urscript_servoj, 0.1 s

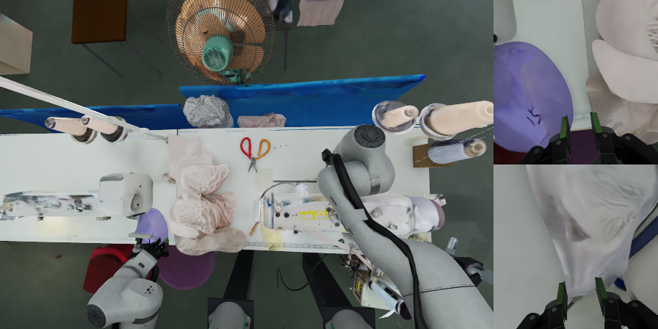R joints 1 43 7 -84 -7 115 58, 658 -179 63, -21 -5 -98, -70 -69 18, 40. L joints 36 2 1 -154 -35 165 70, 351 528 75, 24 0 -97, 4 -100 1, 31. Camera 635 86 902, 5 10 -99, 0 -100 -10
servoj([0.0232, 0.7519, 0.1215, -1.4654, -0.1244, 2.0011, 1.0111]) # right
rq_move(138) # right
servoj([0.6303, 0.0362, 0.0182, -2.6955, -0.6140, 2.8839, 1.2138]) # left
rq_move(164) # left

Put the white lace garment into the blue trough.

rq_move(137) # right
servoj([0.6393, 0.0905, 0.0172, -2.6719, -0.6544, 2.9017, 1.2699]) # left
rq_move(165) # left
